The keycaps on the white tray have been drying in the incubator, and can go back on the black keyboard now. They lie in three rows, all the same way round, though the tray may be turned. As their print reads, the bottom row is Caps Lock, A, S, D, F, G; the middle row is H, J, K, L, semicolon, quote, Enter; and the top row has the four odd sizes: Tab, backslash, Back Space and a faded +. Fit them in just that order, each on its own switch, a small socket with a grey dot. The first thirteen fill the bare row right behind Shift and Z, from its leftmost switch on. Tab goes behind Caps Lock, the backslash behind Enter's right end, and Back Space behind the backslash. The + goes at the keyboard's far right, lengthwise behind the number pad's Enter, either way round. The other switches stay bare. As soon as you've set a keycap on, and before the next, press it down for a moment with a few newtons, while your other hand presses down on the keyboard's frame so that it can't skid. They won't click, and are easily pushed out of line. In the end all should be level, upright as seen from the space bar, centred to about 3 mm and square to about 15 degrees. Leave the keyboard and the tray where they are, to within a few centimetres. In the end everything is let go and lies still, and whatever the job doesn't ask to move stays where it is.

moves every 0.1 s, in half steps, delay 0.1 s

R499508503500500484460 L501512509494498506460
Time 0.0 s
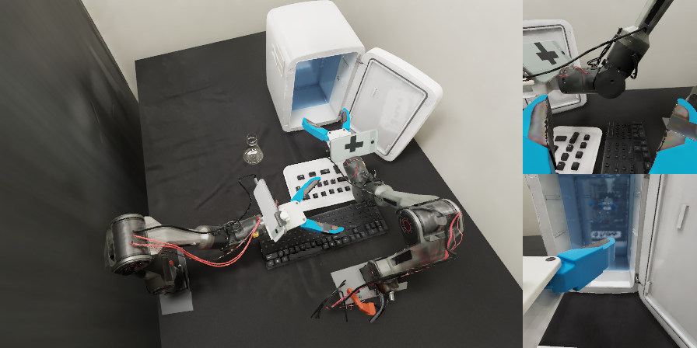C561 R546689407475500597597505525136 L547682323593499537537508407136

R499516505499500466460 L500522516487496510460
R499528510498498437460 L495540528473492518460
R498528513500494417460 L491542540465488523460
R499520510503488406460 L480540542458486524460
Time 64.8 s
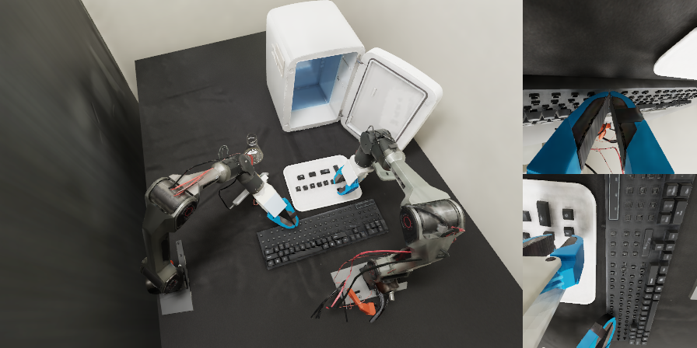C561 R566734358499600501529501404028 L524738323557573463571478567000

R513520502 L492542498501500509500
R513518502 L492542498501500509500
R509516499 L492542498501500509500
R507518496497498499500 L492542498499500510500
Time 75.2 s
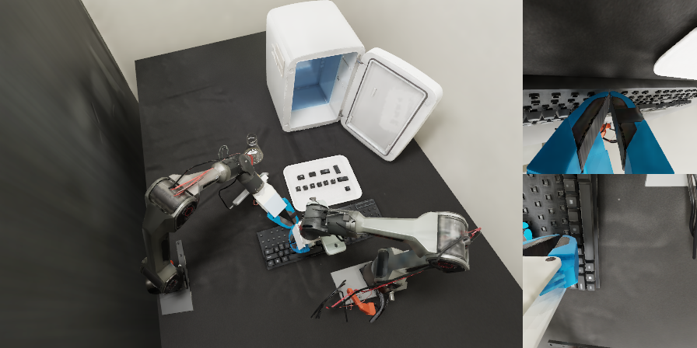C561 R523737308499600506530506405003 L524738323557573463571478567000

R500506500 L492544498501500509500
R500490500493500500526 L494544497501500509500
R500474500487500501526 L492544498501500509500
R526466497490500503514 L492544498499500510500
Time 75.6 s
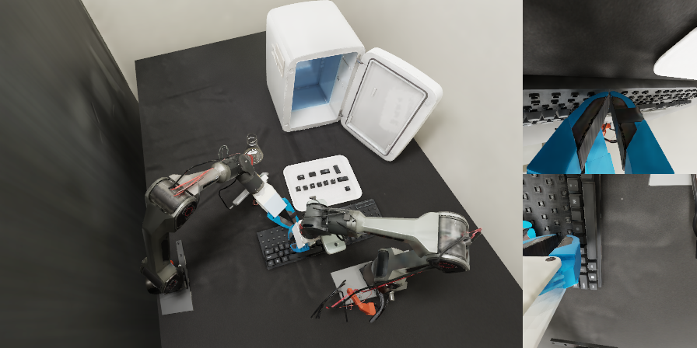C561 R522736309498600505530506405027 L524738323557573463571478567000

R551462489492500507500 L492544498499500510500
R585470511500500507500 L492544498501500509500
R612484530503500505500 L494544497501500509500
R613494559502500499500 L492544498501500509500
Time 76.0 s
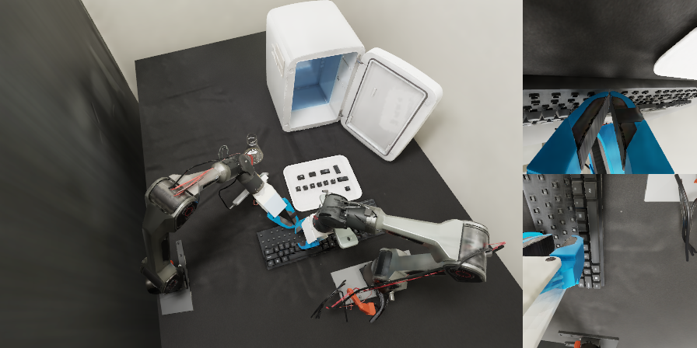C561 R533731312493600505528507404028 L524738323557573463571478567000

R600498581500500496500 L492542498499500510500
R586496593499498494500 L492542498499500510500
R582496598497498495500 L492542498501500509500
R576494604495498496500 L494542497501500509500
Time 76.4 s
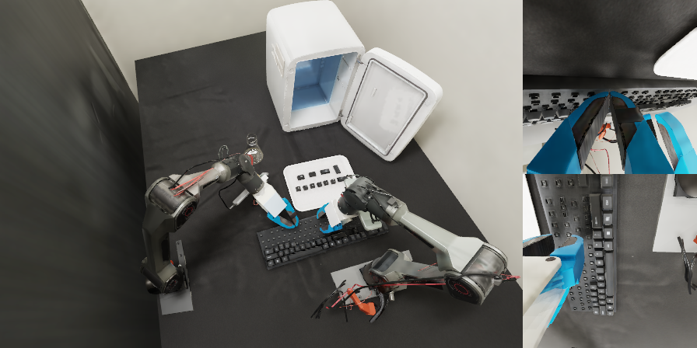C561 R551732327498600505526506404028 L524738323557573463571478567000

R574492607496498498500 L494542497501500509500
R573490610 L492542498501500509500
R573492610497498499500 L492542498501500509500
R564496602 L492542498501500509500
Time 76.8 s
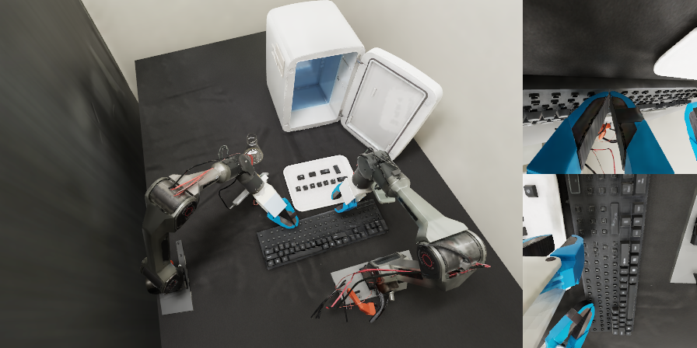C561 R565732345500600503526503403028 L524738323557573463571478567000

R554500589 L492542498499500510500
R538506561497500502500 L492542498499500510500
R522510543495500503500 L492542498501500509500
R507506524 L494542497501500509500
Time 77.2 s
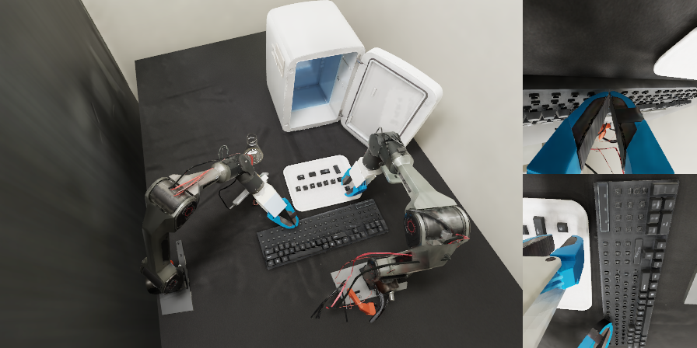C561 R573734357501600501526501403028 L524738323557573463571478567000

R500500512 L492542498501500509500
R494494506 L492542498501500509500
R492492507 L492542498501500509500
R492492507 L492542498501500509500
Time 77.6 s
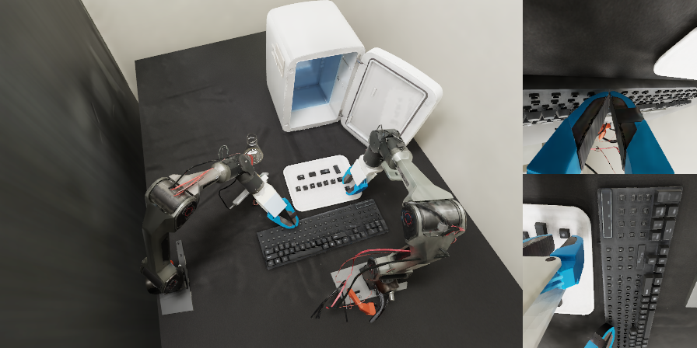C561 R574735358501600500526500403028 L524738323557573463571478567000

R494492506 L494542497499500510500
R495494503 L492542498499500510500
R497496499 L492542498501500509500
L492540498501500509500
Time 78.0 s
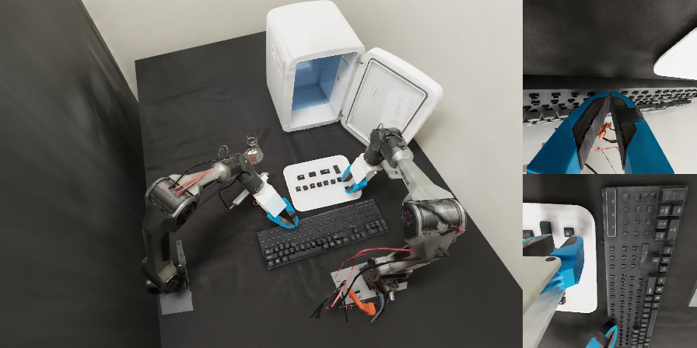C561 R573734360500600501526501403028 L524738323557573463571478567000

L492540498501500509500
R500500496 L492542498501500509500
L492542498501500509500
L492542498501500509500
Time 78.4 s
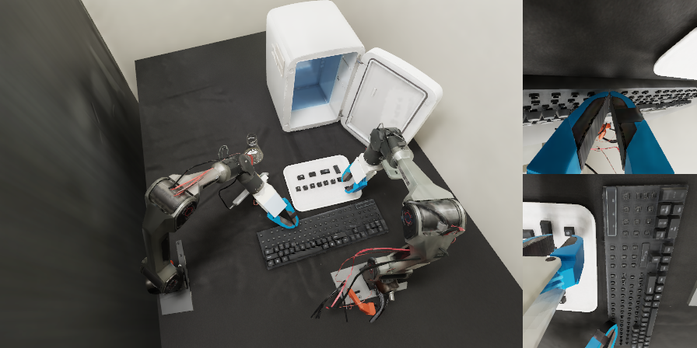C561 R573734359500600501526501403028 L524738323557573463571478567000

L492542498501500509500
L492542498499500510500
L492542498499500510500
R505508501 L492542498501500509500
R511516503 L492542498501500509500
R514520504497500499500 L492542498501500509500
R513522502 L492542498501500509500
R509518499 L492542498501500509500
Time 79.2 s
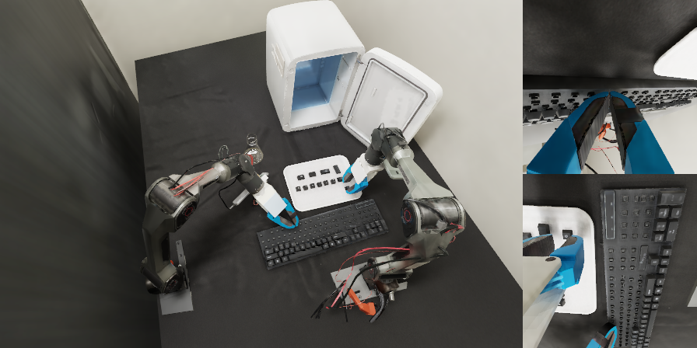C561 R574736359500600499525499403028 L524738323557573463571478567000

R508516502 L494542497499500510500
R507520500 L494542497499500510500
R507524500497500499500 L492542498501500509500
R506520499 L492542498501500509500
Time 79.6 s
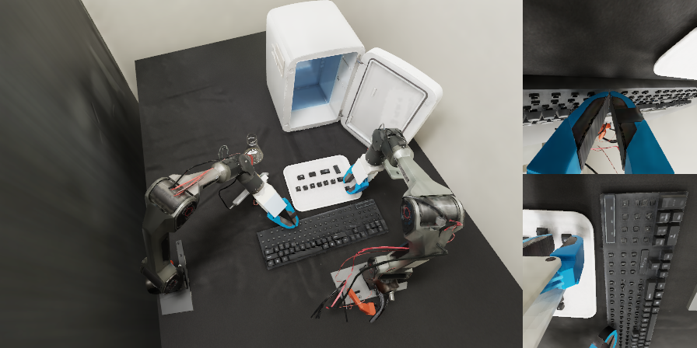C561 R575738360500600499525499403028 L524738323557573463571478567000

R503514498 L492542498501500509500
R503506501 L492542498501500509500
R503506501 L492542498499500510500
R503506501 L492542498501500509500
R503506501 L494542497501500509500
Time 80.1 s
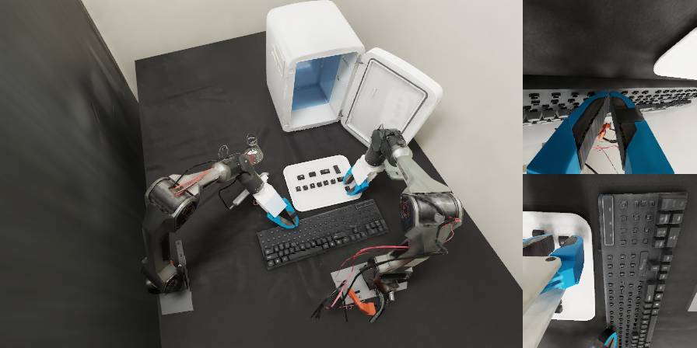C561 R576739360500600498525498403028 L524738323557573463571478567000

R502504499 L492544498501500509500
R501504497 L492544498501500509500
R501502497 L492544498501500509500
L492544498499500510500
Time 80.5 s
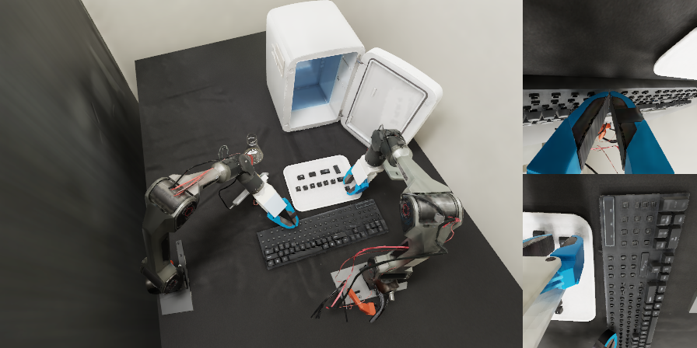C561 R576740360500600498525498403028 L524738323557573463571478567000

L492544498499500510500
L494544497499500510500
R500500500500500500481 L494542497501500509500
R500500500500500500481 L492542498501500509500
R500500500500500500490 L492544498501500509500
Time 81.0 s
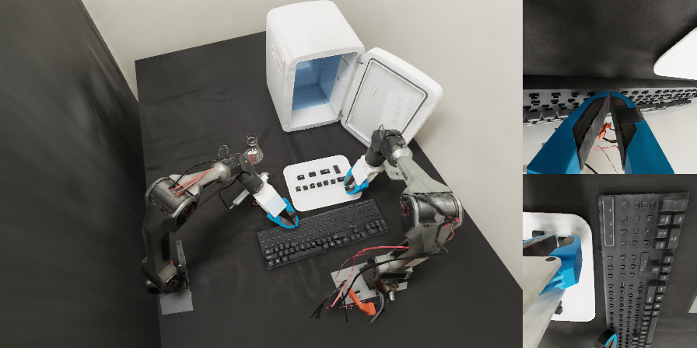C561 R576740359500600498525498403013 L524738323557573463571478567000

L492544498501500509500
L492544498501500509500
L492544498499500510500
R500500500500500500506 L492544498499500510500
L492542498499500510500
R500478500504500500500 L494542497501500509500
R500456500507500500500 L492544498501500509500
R483448480507498500500 L492544498501500509500
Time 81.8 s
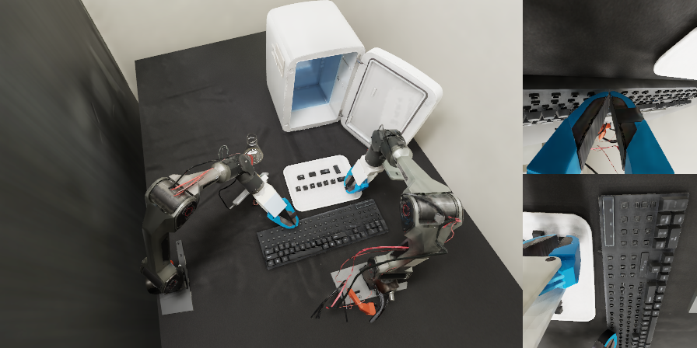C561 R576738360500600499525499403013 L524738323557573463571478567000

R466448457508498502500 L492544498501500509500
R434464423505498501500 L494544497499500510500
R412482392 L492544498499500510500
R401494377499500503500 L492544498501500509500
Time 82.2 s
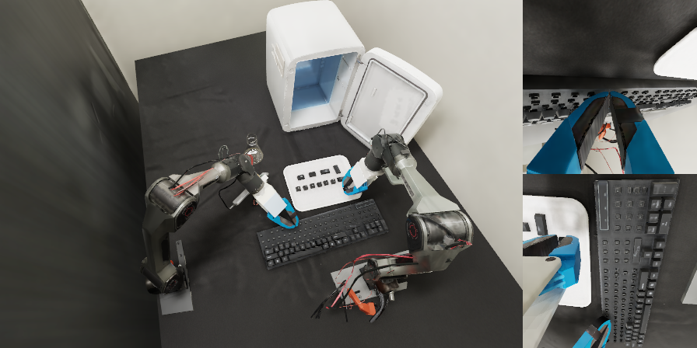C561 R567732350499600504528504404013 L524738323557573463571478567000

R402496374500500504500 L492542498501500509500
R404494378501500506500 L492542498501500509500
R405494380502502508500 L492544498499500510500
R406494381501502506500 L492544498499500510500
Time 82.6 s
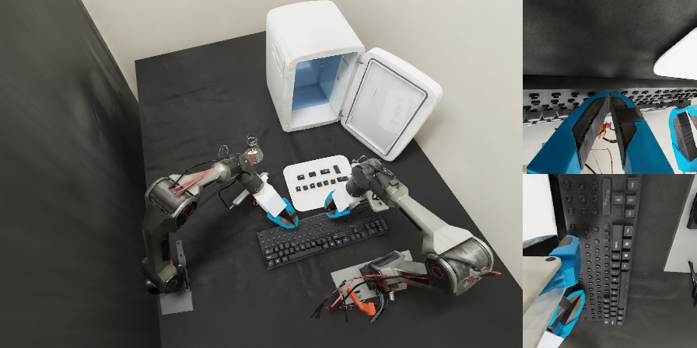C561 R549732329496600504530505405013 L524738323557573463571478567000

R406496381499502505500 L492542498501500509500
R410498404 L492542498501500509500
R413498430497504499500 L492544498501500509500
R433504460 L492544498501500509500
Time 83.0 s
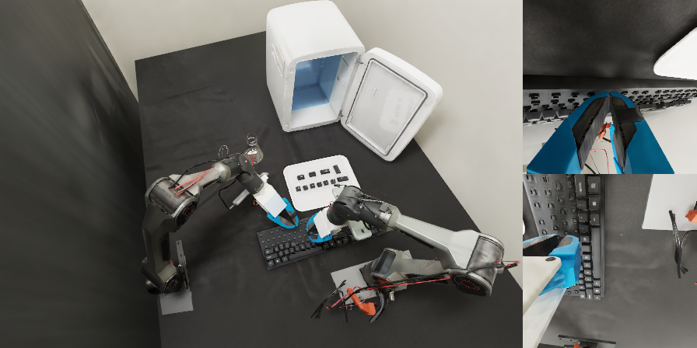C561 R534732311494600501531503405013 L524738323557573463571478567000

R446504483499502498500 L492542498499500510500
R468502497 L492544498499500510500
R478496506 L492544498501500509500
R483492507 L492542498501500509500
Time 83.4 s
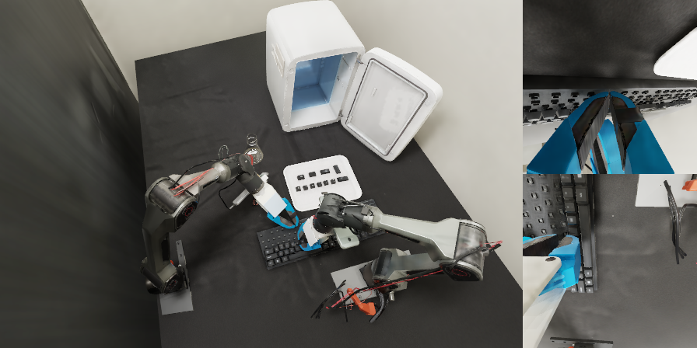C561 R530734308497600500530500405013 L524738323557573463571478567000

R486490508 L492542498501500509500
R486490508 L492544498499500510500
R491492508 L492544498499500510500
R496496505 L492542498501500509500
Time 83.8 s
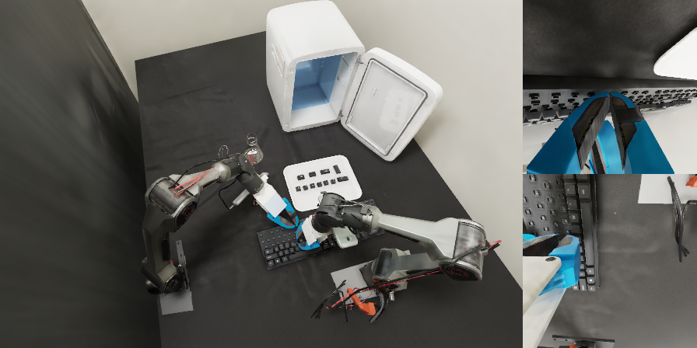C561 R528733309496600501530502405013 L524738323557573463571478567000

L492542498501500509500
L492544498501500509500
L492544498501500509500
R496504498499500498500 L492542498501500509500
R492510498 L492544498499500510500
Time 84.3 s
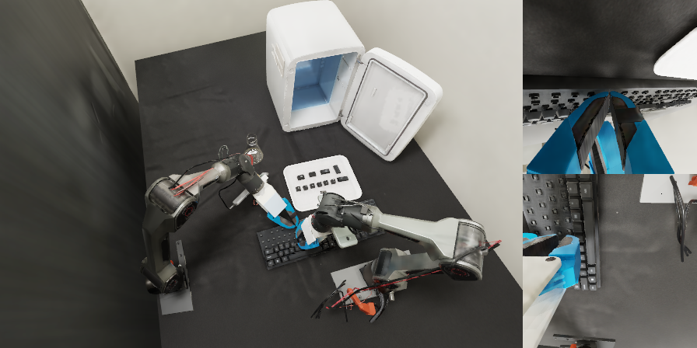C561 R528733309496600501530502405013 L524738323557573463571478567000

R491514496498500497500 L492544498499500510500
R494510497 L492544498501500509500
R495510499 L492542498501500509500
R495512499500500496500 L492544498501500509500
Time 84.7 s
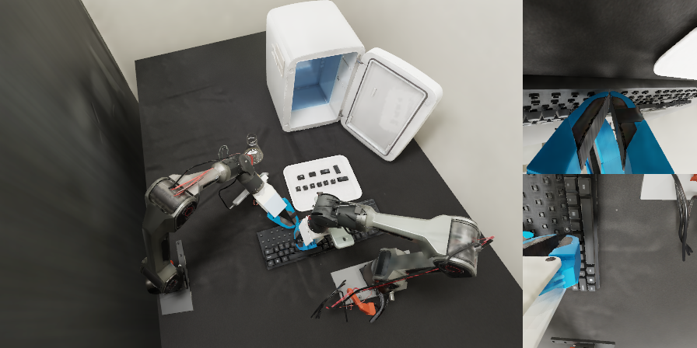C561 R527735308497600500530501405013 L524738323557573463571478567000

R496510498 L492544498499500510500
R499506498 L492544498499500510500
L492544498501500509500
L494544497501500509500
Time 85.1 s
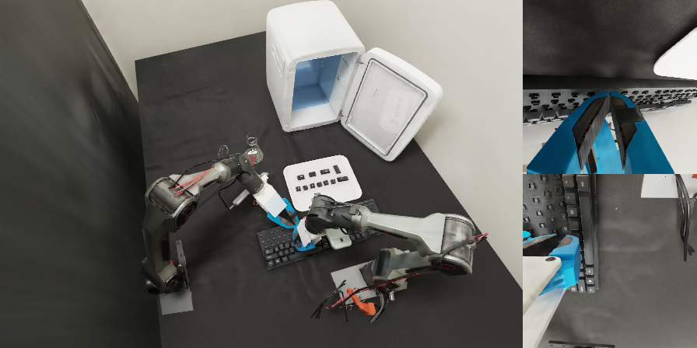C561 R526736308499600500530500405013 L524738323557573463571478567000

L492544498501500509500
L492544498499500510500
L492544498499500510500
L492544498499500510500
R500500500500500500514 L492544498501500509500
R500500500500500500506 L492544498501500509500
L492544498501500509500
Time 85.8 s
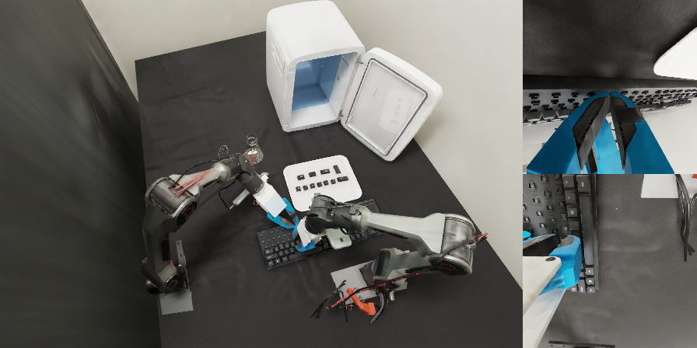C561 R526736308499600500530500405021 L524738323557573463571478567000

L492544498499500510500
L492544498499500510500
L492542498501500509500
L494542497501500509500
R500496500498500497500 L492544498501500509500
R500490500497500495500 L492544498499500510500
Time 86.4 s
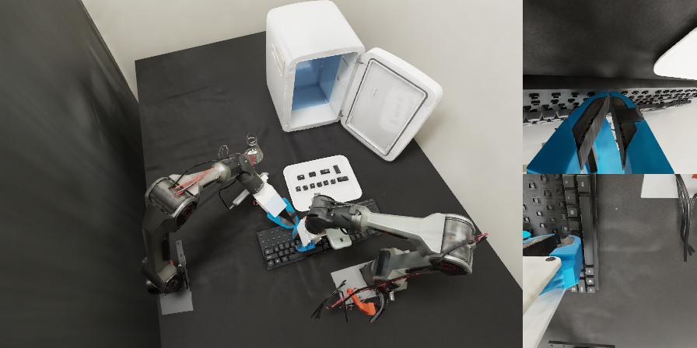C561 R526736308499600500530501405019 L524738323557573463571478567000

R502492499 L492544498501500509500
R507496496 L492544498501500509500
R509500495 L492544498501500509500
R509500495 L492544498499500510500
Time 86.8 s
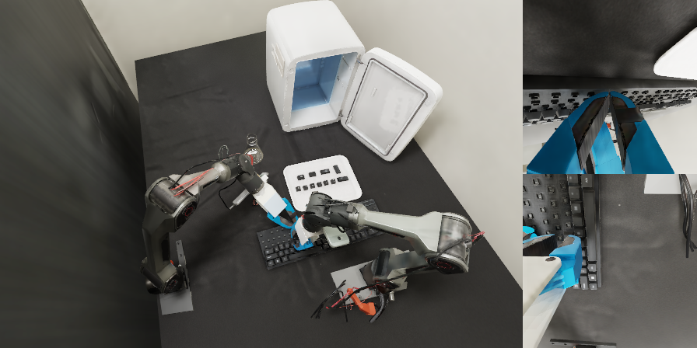C561 R525735309500600500530500405019 L524738323557573463571478567000

R509500495 L492544498499500510500
R509500495 L494544497501500509500
R507500496 L492544498501500509500
R503500498 L492544498501500509500
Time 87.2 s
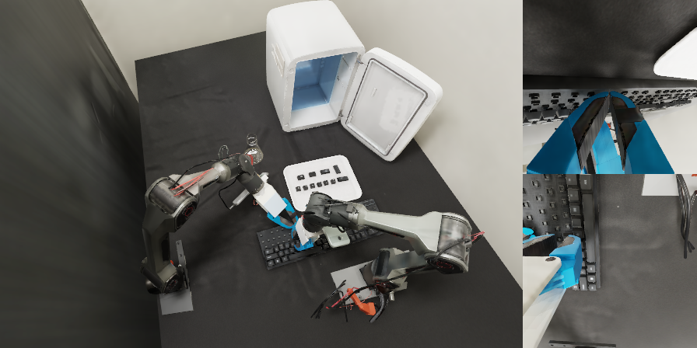C561 R526735308501600499530499405019 L524738323557573463571478567000

L492544498499500510500
L492544498499500510500
L492542498501500509500
R504502502506500503487 L492544498501500509500
R507502505515500505487 L494544497501500509500
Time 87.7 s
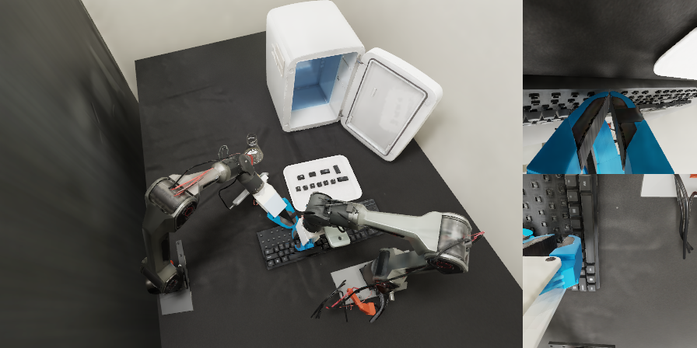C561 R526735308501600499530499405011 L524738323557573463571478567000

R506508506514502504500 L492544498499500510500
R502514508509502504500 L492544498499500510500
R500514507 L492542498501500509500
R499514505 L492542498501500509500
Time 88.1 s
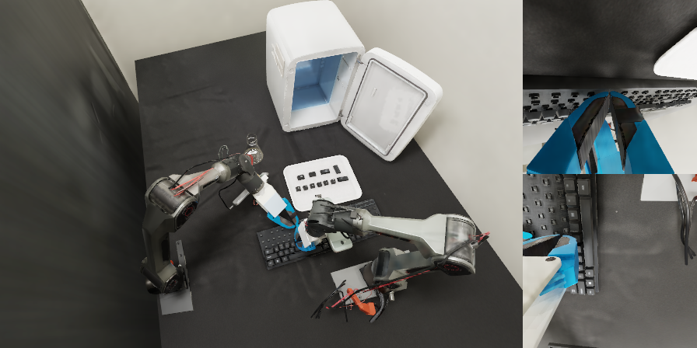C561 R527737308500600504530504405003 L524738323557573463571478567000

R500514504 L492544498501500509500
R500512504 L492544498499500510500
R500508504 L492544498499500510500
R500506504 L494542497501500509500
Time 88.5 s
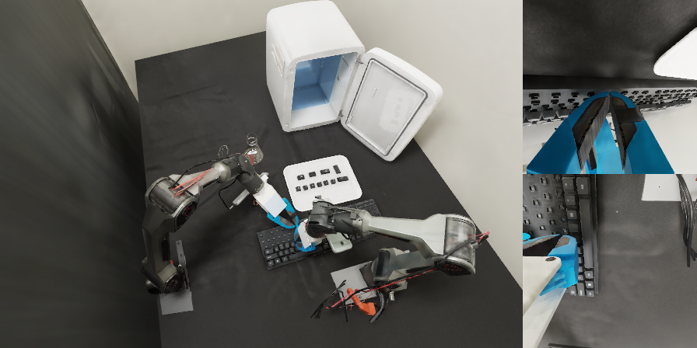C561 R527737308500600504530504405003 L524738323557573463571478567000

R500506504 L492542498501500509500
R500506504 L492544498501500509500
R500506504 L492544498501500509500
R500506504 L492544498501500509500
R500506504 L492544498499500510500
R501506502 L492544498499500510500
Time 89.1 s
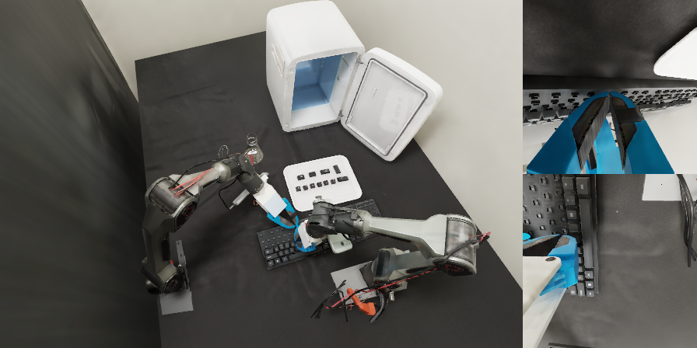C561 R527737308499600505530505405003 L524738323557573463571478567000

R501506502 L492544498501500509500
R501506502 L492544498501500509500
R500490500495500499526 L492544498501500509500
R500474500488500500526 L492544498499500510500
R526466501490500503514 L492544498499500510500
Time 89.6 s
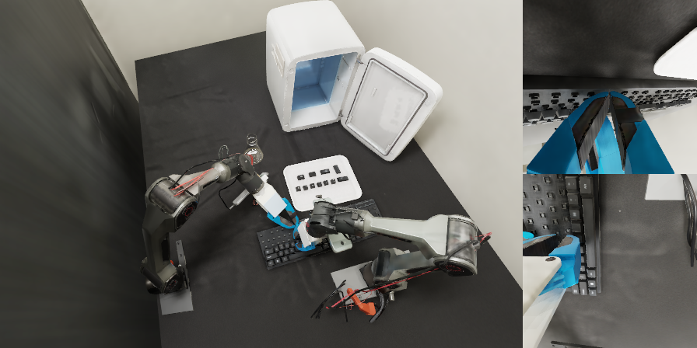C561 R526736310498600505530506405026 L524738323557573463571478567000

R548462502495500507500 L494544497501500509500
R575470530500504507500 L492544498501500509500
R599484551502504503500 L492544498501500509500
R582496582498504497500 L492544498499500510500
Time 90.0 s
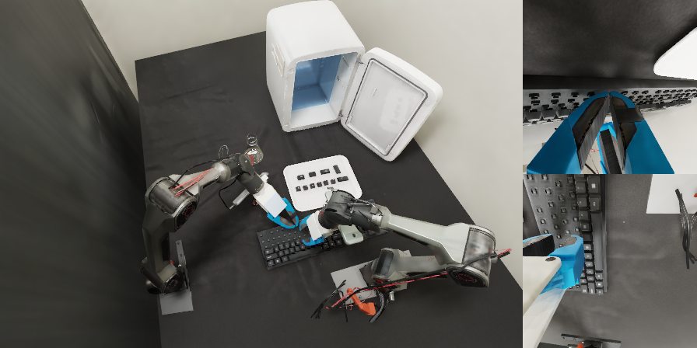C561 R536731316494600506527507404028 L524738323557573463571478567000

R552498602496502493500 L492544498499500510500
R502496615494502494500 L492544498501500509500
R465492622495502499500 L494544497501500509500
R441492622499504503500 L492542498501500509500
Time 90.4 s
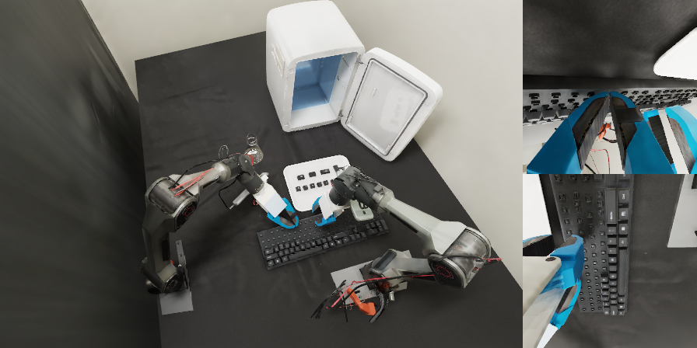C561 R541732335499600504524504403028 L524738323557573463571478567000

R432494618500506504500 L492542498499500510500
R435498603501506506500 L492544498499500510500
R442500591501506506500 L492542498501500509500
R458506564 L492542498501500509500
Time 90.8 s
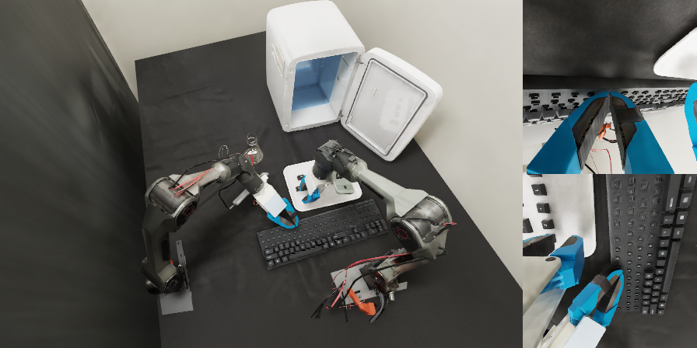C561 R532733353498600505522505403028 L524738323557573463571478567000

R468512544497502502500 L492542498501500509500
R481506523 L492542498501500509500
R487498510 L492542498499500510500
R494492501 L492542498501500509500
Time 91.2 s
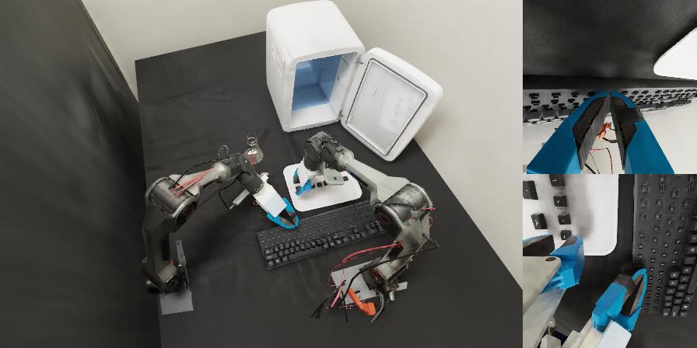C561 R528736358499600505521505402028 L524738323557573463571478567000

R496492500 L492542498501500509500
R496492500 L492542498501500509500
R496492500 L492542498499500510500
R496494498 L492542498499500510500
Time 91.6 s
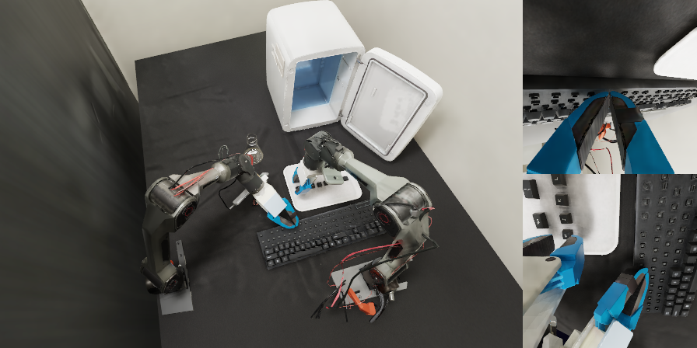C561 R528735359498600505521505402028 L524738323557573463571478567000

R498496497 L492542498501500509500
L492542498501500509500
L492542498501500509500
L492542498501500509500
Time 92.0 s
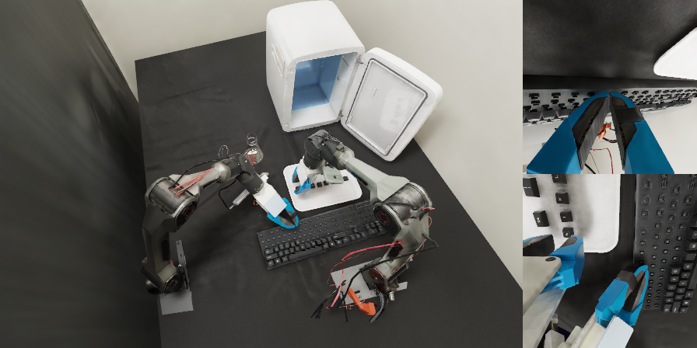C561 R527735359497600504521504402028 L524738323557573463571478567000

L492542498501500509500
R504510502 L492542498499500510500
R507516505 L492542498499500510500
R509520504499502498500 L492542498501500509500
R510522501 L492542498501500509500
R507518500 L492542498501500509500
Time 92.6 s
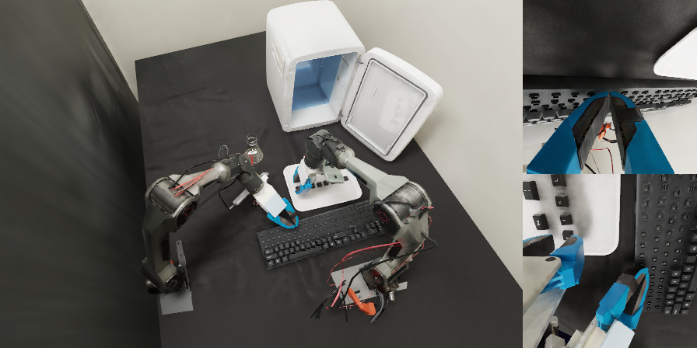C561 R528736359498600503521503402028 L524738323557573463571478567000

R507518500497502499500 L492542498501500509500
R508520502 L492542498501500509500
R508524502496502498500 L492542498499500510500
R504518500 L492542498499500510500
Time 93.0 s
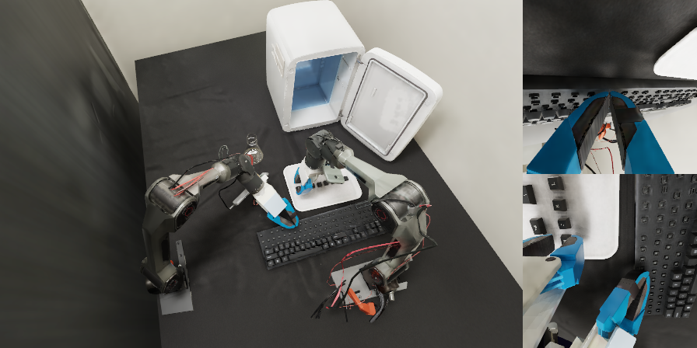C561 R530739359499600501520502402028 L524738323557573463571478567000

R502512499 L494542497501500509500
R500506500 L494542497501500509500
L492542498501500509500
L492544498501500509500
L492542498501500509500
L492542498501500509500
L492544498499500510500
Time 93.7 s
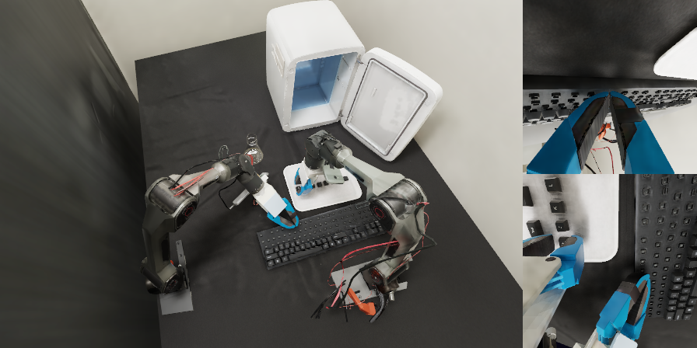C561 R530740359499600501519501402028 L524738323557573463571478567000

L492544498499500510500
L492542498501500509500
L492544498501500509500
L492544498501500509500
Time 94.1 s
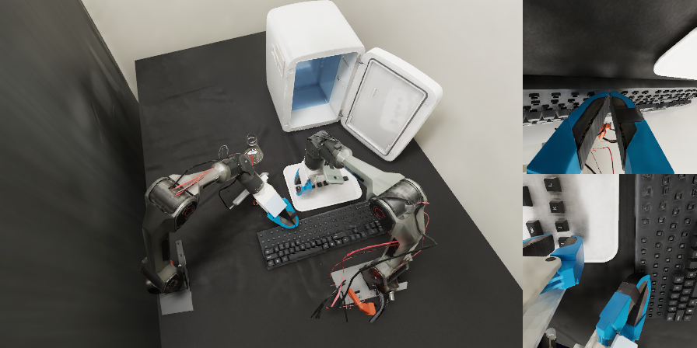C561 R530740359499600501519501402028 L524738323557573463571478567000

L492544498499500510500
R500500500500498500481 L492544498499500510500
R500500500500500500481 L492544498501500509500
R500500500500500500491 L492544498501500509500
L492544498501500509500
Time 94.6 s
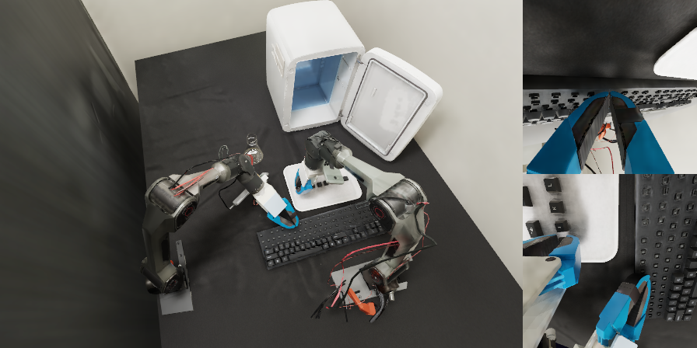C561 R530740359499600501519501402014 L524738323557573463571478567000

L492544498499500510500
L492544498499500510500
R500500500500500500505 L492544498501500509500
L492544498501500509500
R500478500504500502500 L492544498501500509500
R500456500507500505500 L492544498499500510500
R511448475507498505500 L492544498499500510500
R523450452505496504500 L492544498501500509500
R543468410500494500500 L492542498501500509500
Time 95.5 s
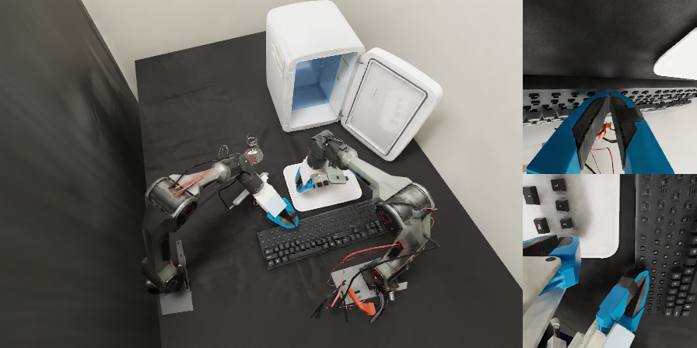C561 R531734357496600505519506402014 L524738323557573463571478567000

R554484378495492496500 L492544498501500509500
R558494360495490496500 L492544498499500510500
R557496356497490499500 L492544498499500510500
R531496355499490503500 L492542498501500509500
